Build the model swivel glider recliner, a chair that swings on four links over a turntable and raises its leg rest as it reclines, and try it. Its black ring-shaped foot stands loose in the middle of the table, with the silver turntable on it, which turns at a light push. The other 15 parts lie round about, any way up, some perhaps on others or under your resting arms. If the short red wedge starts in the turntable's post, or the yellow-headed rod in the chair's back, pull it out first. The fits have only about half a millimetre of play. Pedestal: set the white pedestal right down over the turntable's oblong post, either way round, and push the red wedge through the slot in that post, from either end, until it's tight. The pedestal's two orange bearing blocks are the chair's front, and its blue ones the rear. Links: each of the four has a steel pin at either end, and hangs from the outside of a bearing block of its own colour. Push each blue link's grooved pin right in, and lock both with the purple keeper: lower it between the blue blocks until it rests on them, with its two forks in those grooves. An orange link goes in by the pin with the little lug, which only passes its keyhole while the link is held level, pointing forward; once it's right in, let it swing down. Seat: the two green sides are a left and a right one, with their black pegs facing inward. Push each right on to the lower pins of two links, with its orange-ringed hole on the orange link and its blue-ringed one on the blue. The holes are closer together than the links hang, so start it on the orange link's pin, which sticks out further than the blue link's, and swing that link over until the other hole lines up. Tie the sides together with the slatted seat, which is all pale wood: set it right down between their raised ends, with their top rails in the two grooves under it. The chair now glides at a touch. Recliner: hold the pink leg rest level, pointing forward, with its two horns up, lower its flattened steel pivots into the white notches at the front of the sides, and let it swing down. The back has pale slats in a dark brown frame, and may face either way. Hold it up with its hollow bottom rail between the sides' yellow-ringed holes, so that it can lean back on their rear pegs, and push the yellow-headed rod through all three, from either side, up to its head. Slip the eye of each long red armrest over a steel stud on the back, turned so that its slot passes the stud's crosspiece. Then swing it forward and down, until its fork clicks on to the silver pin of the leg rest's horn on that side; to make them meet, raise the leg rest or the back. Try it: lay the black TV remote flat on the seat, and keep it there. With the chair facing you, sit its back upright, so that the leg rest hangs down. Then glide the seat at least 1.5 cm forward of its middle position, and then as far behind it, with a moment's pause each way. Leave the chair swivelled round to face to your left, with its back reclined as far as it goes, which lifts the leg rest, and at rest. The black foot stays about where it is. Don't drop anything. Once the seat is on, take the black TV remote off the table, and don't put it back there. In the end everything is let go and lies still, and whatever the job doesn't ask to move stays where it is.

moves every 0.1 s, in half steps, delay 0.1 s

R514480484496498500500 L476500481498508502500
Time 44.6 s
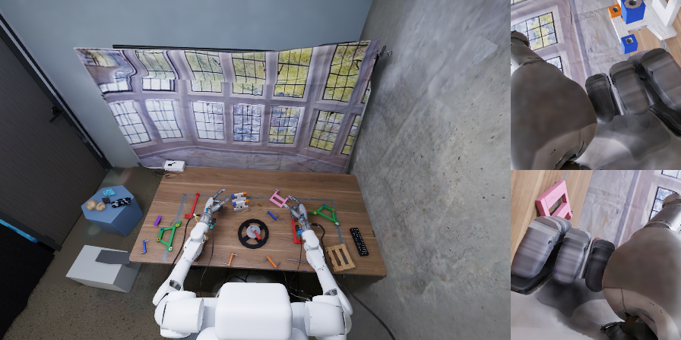C549 R548789433411497546460457419095e586762290 L457781437594498534470543585096e410759296

R526460465490494497500 L452500464494516503500
R536446454490494497500 L431502457493516505500
R522462468494496497500 L451502472496510503500
R522470464494494497500 L458498467496512503500
R529466457490492497500 L455490454496518503500
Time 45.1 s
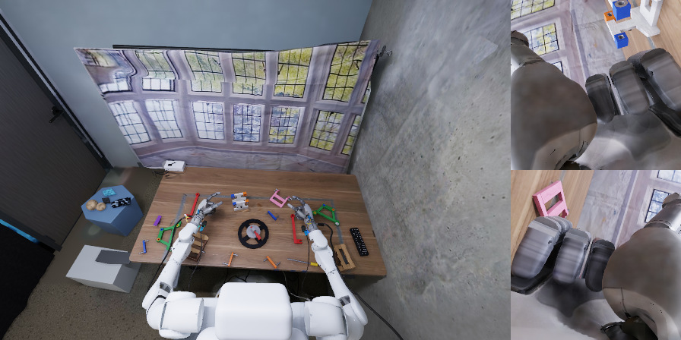C549 R554780425409501542463452421095e598756281 L448781428598500522481546587096e401755293

R540454450488492497500 L438486448495518505500
R524468467494496497500 L458492467496512503500
R527476463494494497500 L466486464496512503500
R532478451490490499500 L465476452496518502500
R547468445489488495500 L454470446496520503500
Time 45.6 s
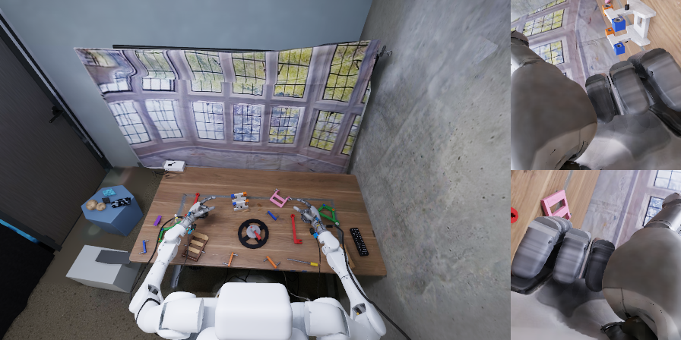C549 R560773416407505536467446422095e607748273 L439777419600502509491549587096e393749289

R531478463493492495500 L466482466496512503500
R531482463494492497500 L474478465496514503500
R534482450492488499500 L478466451496520502500
R549478443490486497500 L468458446498522502500
R535484464492492497500 L476474465498512502500
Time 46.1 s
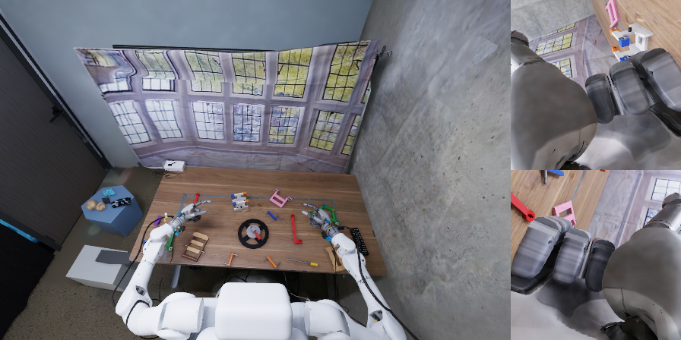C549 R570766403403509525475441423095e616736266 L431768406599503490507552585096e385740286

R535488464492492499500 L480474465496512502500
R538486450492486501500 L484464452496518502500
R551482446490484499500 L480452445498522502500
R538488466494490497500 L486470464498514502500
R537492464494488499500 L488470464498514502500
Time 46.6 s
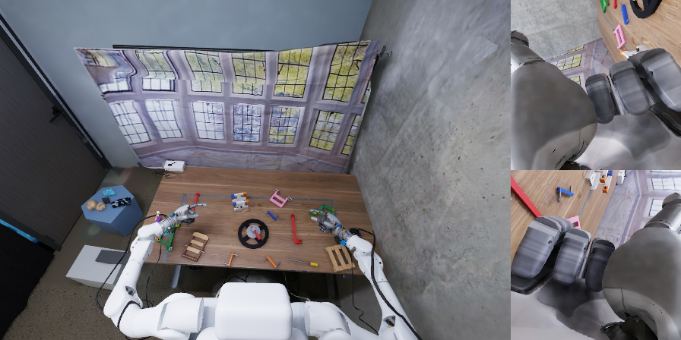C549 R578762393402510514483436425095e620727262 L427760396597503477517554583096e380733284

R540496450492482501500 L492460453496520502500
R550498450492482501500 L488454450496520502500
R538500466494488499500 L490468467498514502500
R531504474494490499500 L496488485
R525506473496488502500 L498498496
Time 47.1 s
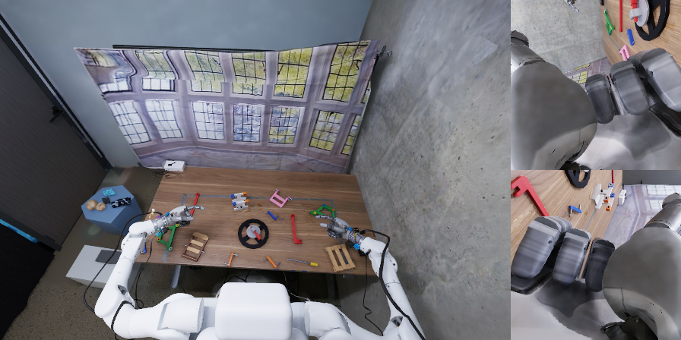C549 R585761383400509500494432427095e622724261 L425753387594503465528556579096e377727283

R525508475496490500500
R520508480496492500500
R516506486498494500500
R513506490498496500500e497512506 Le504510497
R509504489498494500500e496512503 Le505512495
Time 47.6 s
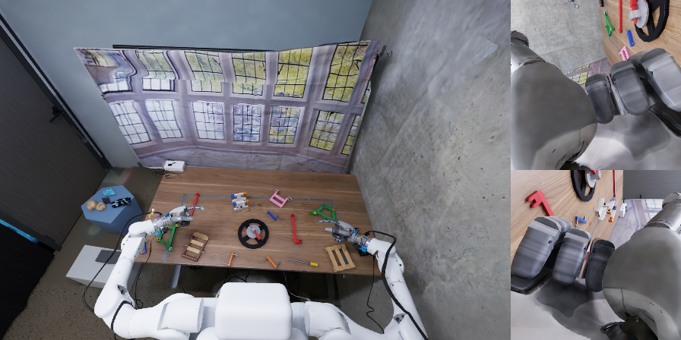C549 R590763377401509492500430429095e622722263 L425753387594503465528556578096e377727283

R509500491
R511502491498496502500
R509504489
R507502495
hold
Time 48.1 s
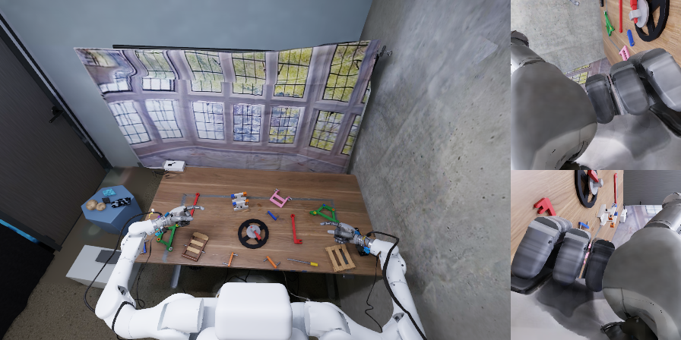C549 R592764375401508488503429430095e622724264 L425753387594503465528556578096e377728283

hold
hold
hold
R476512499505504493460
R450524500510512485460
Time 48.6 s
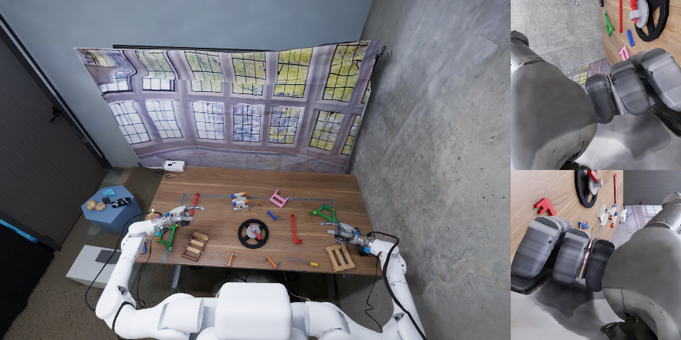C549 R592764375401509489501429429083e622724263 L425753387594503465528556578096e377728283

R428526495512514485470
R425526491512514483489
R429524491510514485495
R429524491510514485500
R426528493510514485500
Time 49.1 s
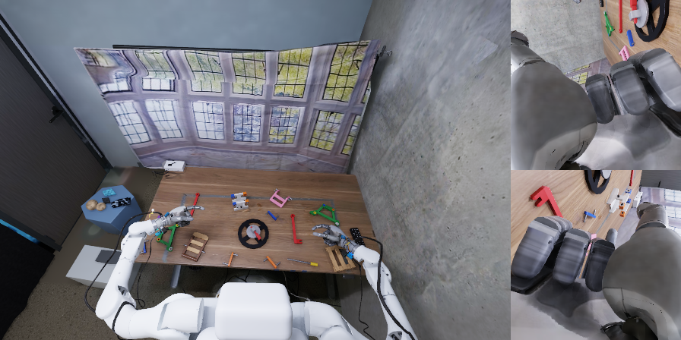C549 R576771376404526506478439424039e618727249 L425753387594503465528556578096e377728283

R426526493510512487500
R425528491510514485500
R422530493510516485500
R423528489510512487500
R423530491510512487500
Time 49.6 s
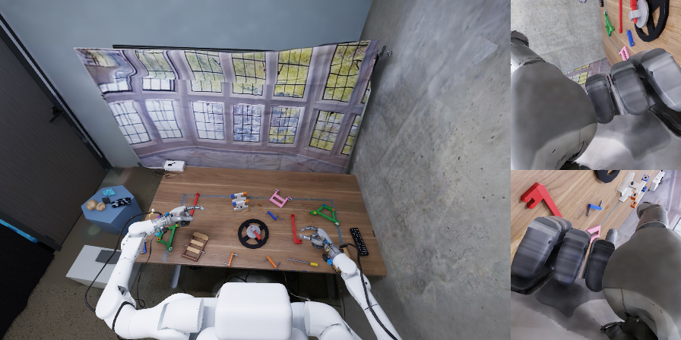C549 R560778376411539523459452422039e614731242 L425753387594503465528556578096e377728283

R422532493510514485500
R420528493508514487500
R420526493510514487500
R418528496512514487500
R418528494509512489500
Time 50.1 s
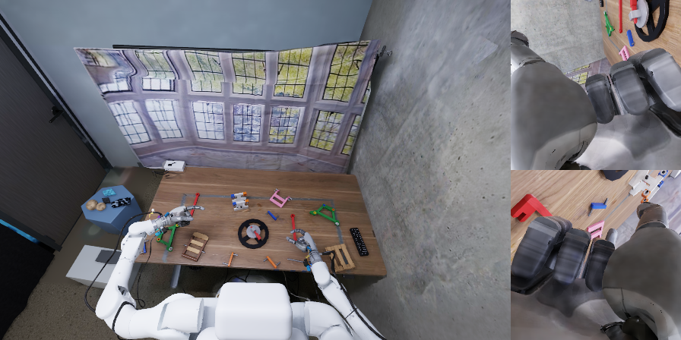C549 R546784376421549538443467425039e610737243 L425753387594503465528556578096e377728283

R418528494507512489500
R418528496510514487500
R418528496510512487500
R416530496510512487500
R418532498510514487500
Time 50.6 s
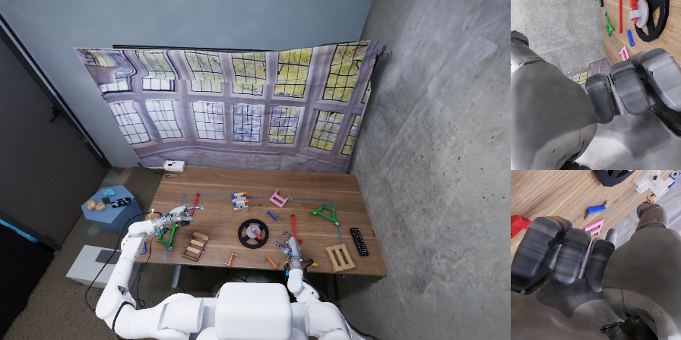C549 R529791376437555555428486432039e596753247 L425753387594503465528556578096e377728283

R418532496507514489500
R430538500505510491500e405548501
R443538503505506493500e416534494
R459540503500506496500
R471532503500504496500
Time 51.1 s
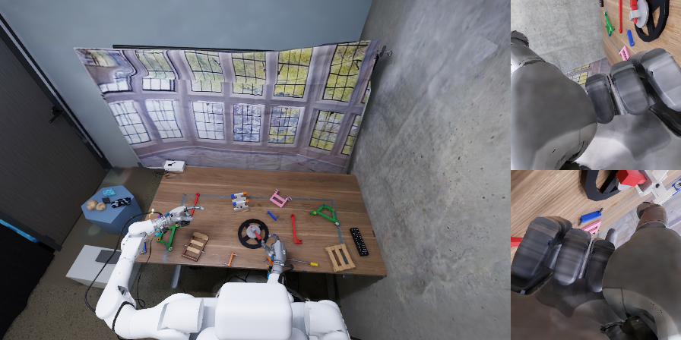C549 R516799377447556563422496438039e578764249 L425753387594503465528556578096e377728283

R475520505502504496500
R483512504e457506485
R487510505e460502479
R500516502
R502520502
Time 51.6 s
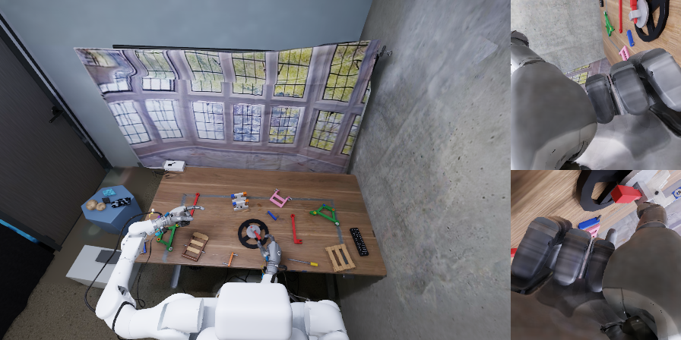C549 R511803378449556565420498439039e569766248 L425753387594503465528556578096e377728283

R497514506
R495512507e475502491
R495512507e471500489
R500510502
R504508498
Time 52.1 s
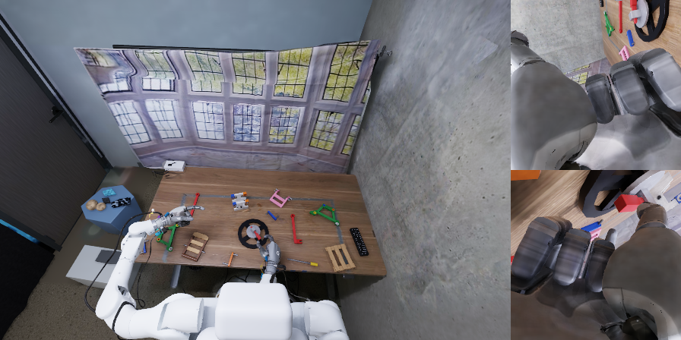C549 R511806379449556565420498440039e565766247 L425753387594503465528556578096e377728283

hold
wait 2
R494506513504496497500
R491512525507494495500
R493512523506496497500
R492508519
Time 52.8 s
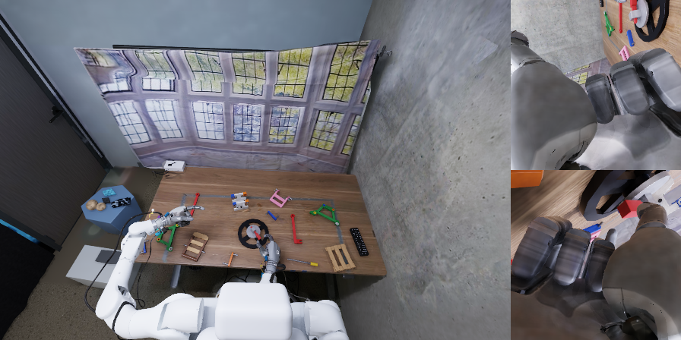C549 R510809382449556566422501438039e564767249 L425753387594503465528556578096e377728283

R490510515502498498500e479504506
R488508515e475504503
R494510513
R497510510
R495504511
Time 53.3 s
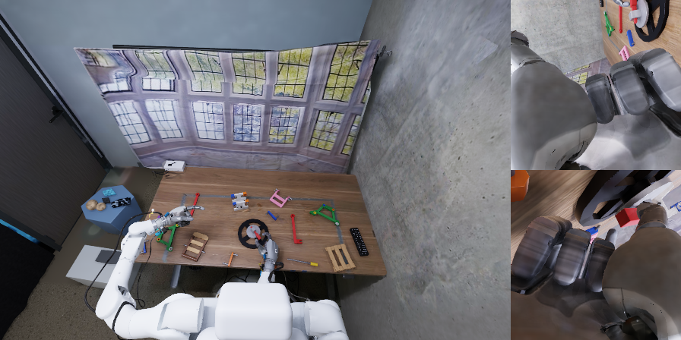C549 R508811384449556566422503437039e561768252 L425753387594503465528556578096e377728283

R492504513
R493504509
R495500505e486500498
R496500502e489500495
R500500500500500500461
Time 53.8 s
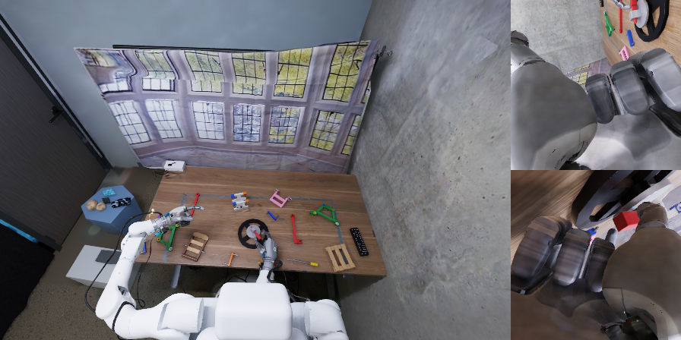C549 R507811386449555566422503437039e560768253 L425753387594503465528556578096e377728283

R502502500500500500461
R502502500500500500489
R502502500500500500490
R502500500500500500490
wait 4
R507502493
R512502487
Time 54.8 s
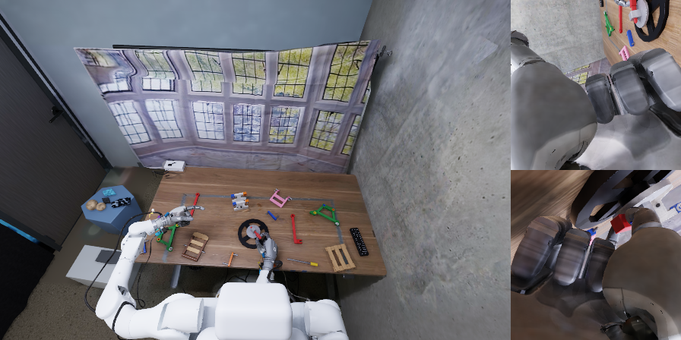C549 R507812386448555566423503437013e560768252 L425753387594503465528556578096e377728283

R521502476
R526502469
R531502461
R533502460
R531494459e512482453
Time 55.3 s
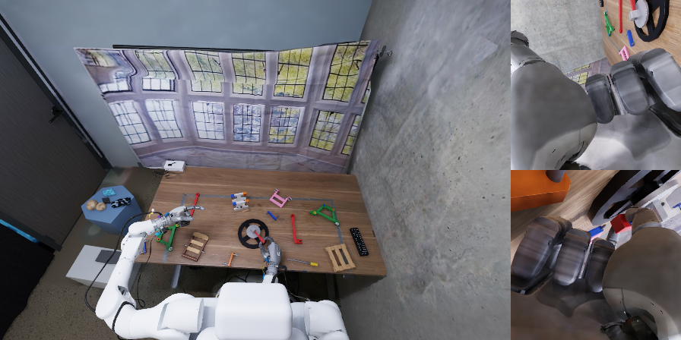C549 R513812378449555566422503437013e564766246 L425753387594503465528556578096e377728283

R529488463e510480453
R517470476
R507454489
R500442496
R500442496
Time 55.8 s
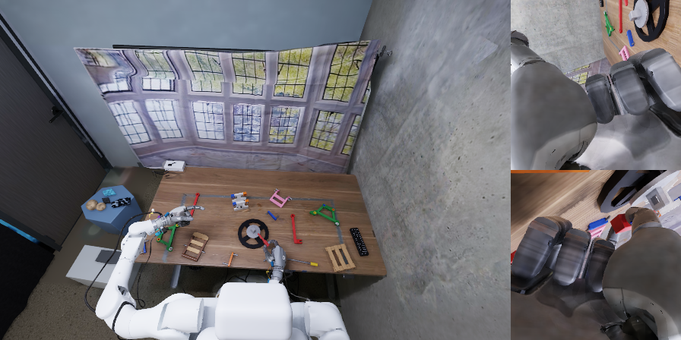C549 R518805374449555566422503437013e567762238 L425753387594503465528556578096e377728283

R498466496
R498486498
hold
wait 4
R493520495493488507490 L495500509504500517500
R489542489488478517490 L488500519508502531500
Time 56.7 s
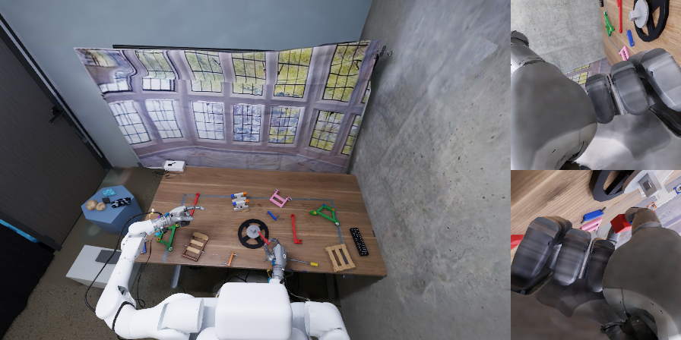C549 R517801373447555564423501436013e569761236 L425753387594505465527556578096e377727283

R499544488488474519490 L485494526511502540500
R505538491488474519490 L487492529513502540500
R513524491490474519490 L496498530513504540500e494480515
R519512492494474519490 L504502535513504540500e500490518
R527494495496474520490 L519500543514502538500
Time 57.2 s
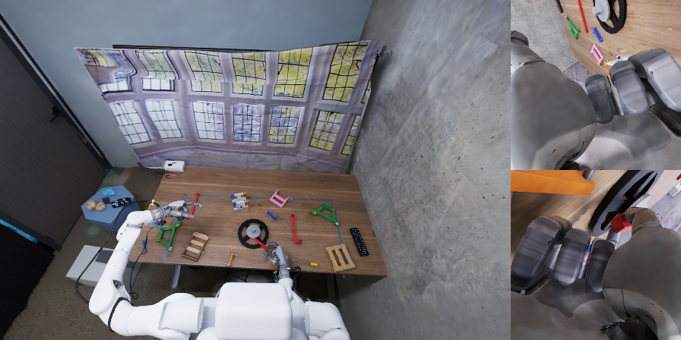C549 R515810369422548541445479419013e582758239 L423756394584541465508555583096e375720287

R533482496497472522490 L527502545514502538500
R542458499502474520490 L533510544514504538500e504498531
R550446504504476519490 L535512544512504538500e508510535
R536458506505486513490 L530500532510502521500
R534458506507488509490 L529496530508504517500
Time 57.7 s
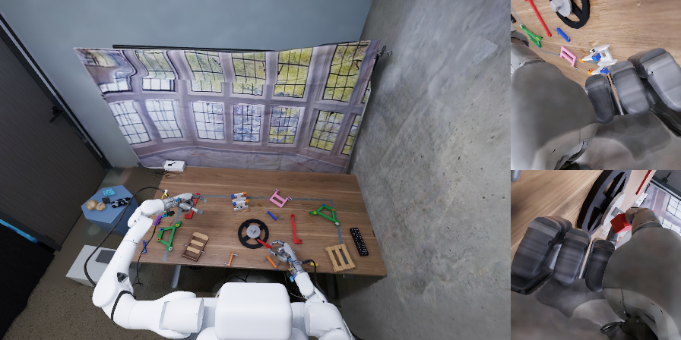C549 R523801368408533522468471410013e595752243 L430759404567567469494547588096e376719293

R532444504507484513490 L524510531507502523500
R541436507509484513490 L532508534509502523500
R527464507505492505490 L539508541511504529500e517516542
R513488508 L547516548512504536500e524520555
R504498502 L562512554514504534500
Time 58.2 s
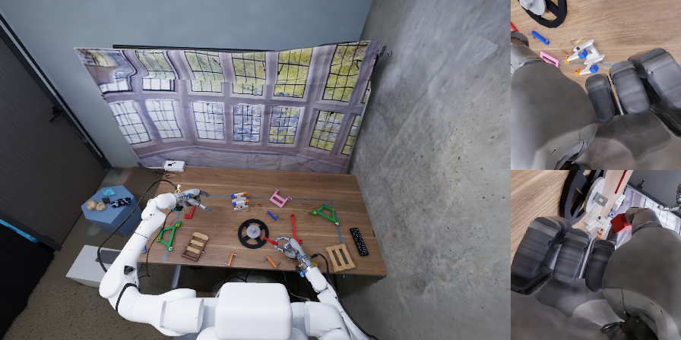C549 R529792368404525514479472406013e601749246 L436764412547584473484539591096e378721301

L562512554514506534500
L542504535508504521500
L544504535508504521500
L545514546511502529500
L549510532508504521500
